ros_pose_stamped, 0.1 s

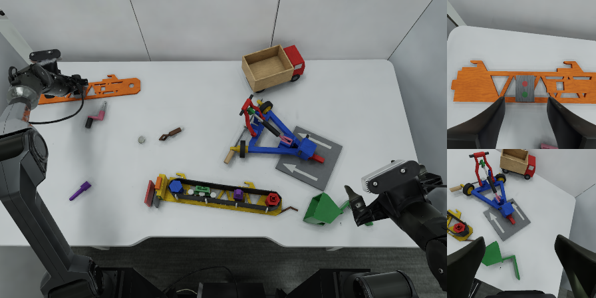R 196 -278 260, 71 11 -69, 41 -87 29, 90. L 539 464 69, 50 6 -87, 14 -99 1, 54. Camera 2 -3 847, 40 2 -92, 1 -100 -2
right_pose: {position: {x: 0.1956, y: -0.2777, z: 0.2602}, orientation: {x: 0.884, y: 0.255, z: 0.388, w: 0.051}}
right_gripper: {position: 0.0900}
left_pose: {position: {x: 0.5389, y: 0.4641, z: 0.0693}, orientation: {x: -0.963, y: -0.067, z: -0.259, w: 0.014}}
left_gripper: {position: 0.0539}

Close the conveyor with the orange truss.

right_pose: {position: {x: 0.1957, y: -0.2780, z: 0.2602}, orientation: {x: 0.884, y: 0.255, z: 0.388, w: 0.051}}
right_gripper: {position: 0.0904}
left_pose: {position: {x: 0.5434, y: 0.4641, z: 0.0627}, orientation: {x: -0.963, y: -0.066, z: -0.260, w: 0.014}}
left_gripper: {position: 0.0544}
